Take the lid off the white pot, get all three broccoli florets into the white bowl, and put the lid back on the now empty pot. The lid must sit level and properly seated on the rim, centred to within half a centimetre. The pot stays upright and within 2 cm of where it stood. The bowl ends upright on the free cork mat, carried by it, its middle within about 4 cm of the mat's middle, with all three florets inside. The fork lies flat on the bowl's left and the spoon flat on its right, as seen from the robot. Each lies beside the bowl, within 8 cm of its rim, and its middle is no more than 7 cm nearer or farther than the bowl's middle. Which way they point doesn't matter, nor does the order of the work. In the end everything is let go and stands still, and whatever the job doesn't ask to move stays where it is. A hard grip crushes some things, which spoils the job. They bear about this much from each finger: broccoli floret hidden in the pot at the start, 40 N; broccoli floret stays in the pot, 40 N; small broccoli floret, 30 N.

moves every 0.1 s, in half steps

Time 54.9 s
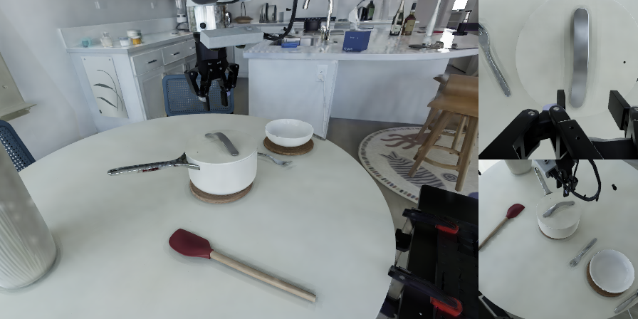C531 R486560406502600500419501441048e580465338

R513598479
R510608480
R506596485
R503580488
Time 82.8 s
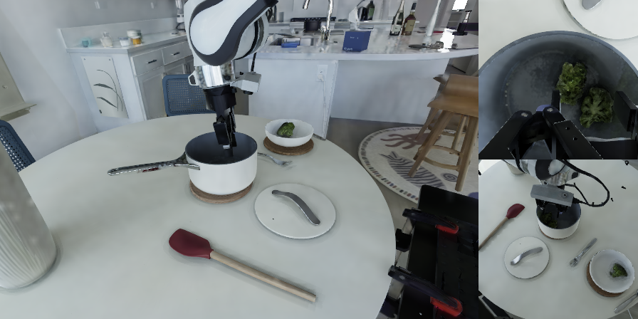C531 R496588395517598490490492401057e579471347

R502630505494504498500
R494614510
R492602510
R490578509
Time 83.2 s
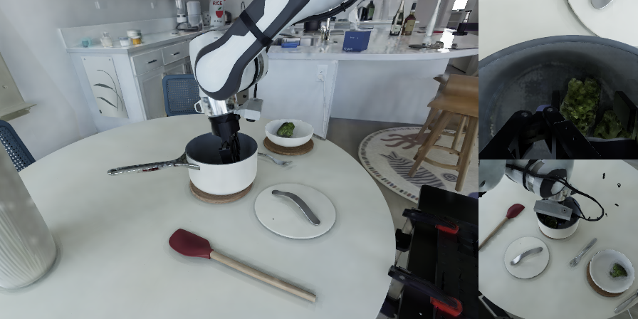C531 R499604395519597488489490401057e575477351

R489560506
R488536508
R486520507
R486512507
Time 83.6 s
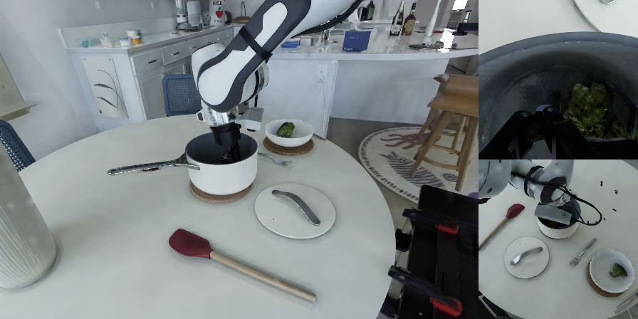C531 R499609395519598488489490401057e574480352

R486510507
R487510506
R490508504
R492506503
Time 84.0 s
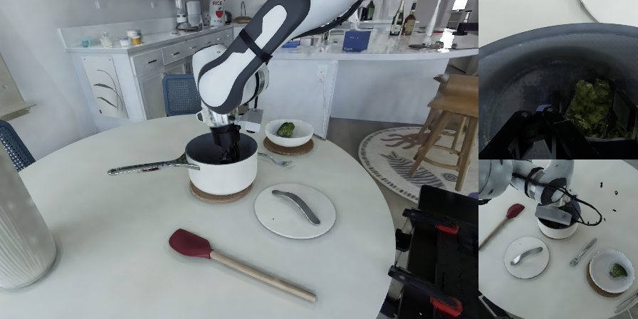C531 R498610396517598489488491401057e574480352

R495502502
R495500502
R496498500
hold
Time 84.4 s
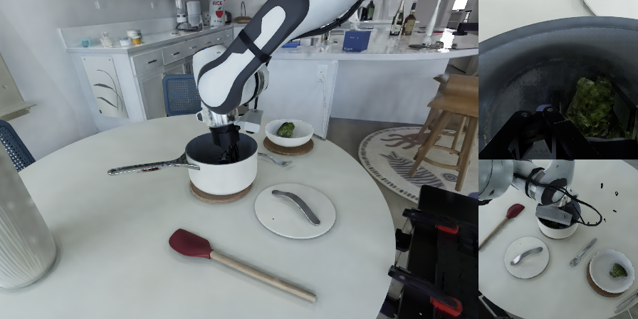C531 R497610396516598488488490401057e574481352

hold
hold
hold
hold
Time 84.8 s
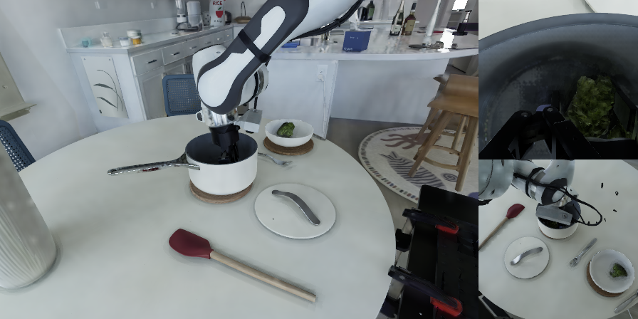C531 R497610396516598488488490401057e574481352

R503500499498498499460
R503500499498500499460
R503498499498500499460
R502498501498500499460
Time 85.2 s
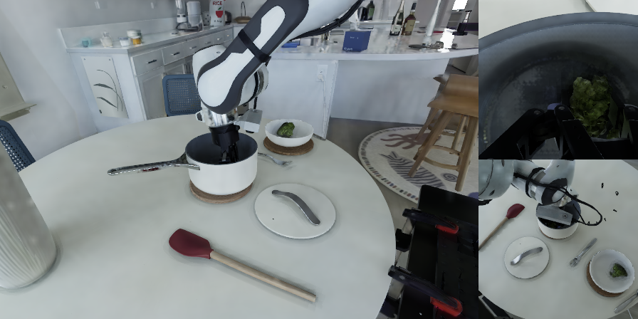C531 R497610396516598488489490401038e574481352

R503500499499500497460
R503500499500500500463
R502500501500500500465
R502500501500500500466
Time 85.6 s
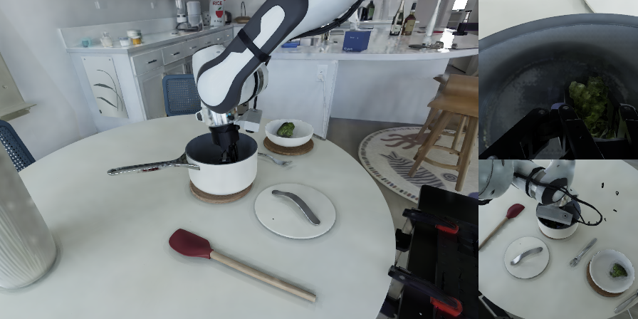C531 R497610396516598488489489401033e574481352

R502500501500500500466
R502500501500500500466
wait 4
R500488500
R499476502
R496442505
R493410508
R489366511
R489336513
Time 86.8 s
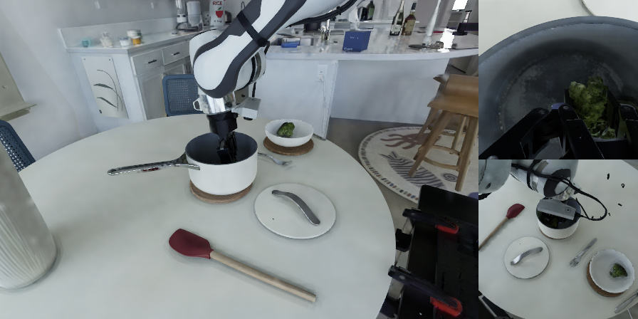C531 R496600398517598488488490401033e576478352

R507336526
R527350541502504501490
R564390573501508503490
R595426598501510503490
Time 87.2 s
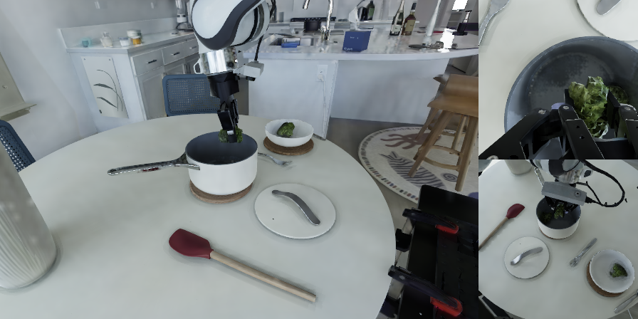C531 R497580405516598488487490401033e581471350

R620458614503514503490
R633480615503516503490
R637490610502516505490
R631492608505516509490
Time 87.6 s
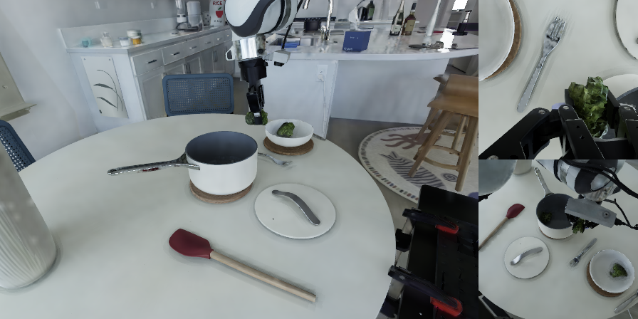C531 R516576425515598488480491402033e588469355

R627492608507518509490
R625494608507518509490
R620512605508516507490
R616530604508516507490
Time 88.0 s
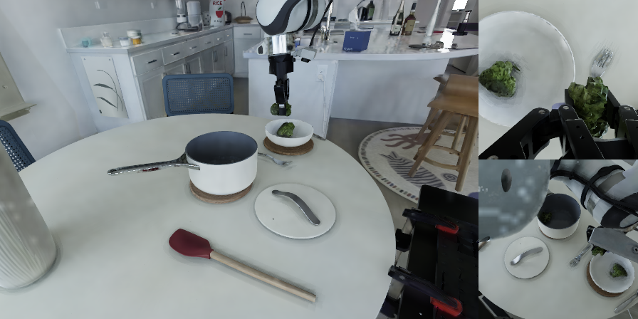C531 R538577446511599489470492405033e595468361

R593572586508514507490
R571608571508512507490
R537630543507508505490
R511634522506506502490
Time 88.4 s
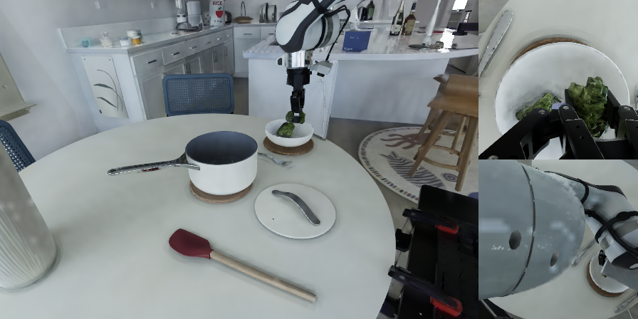C531 R551592457508599490465493407033e597473368

R495608507
R488580504
R486550503
R485530505
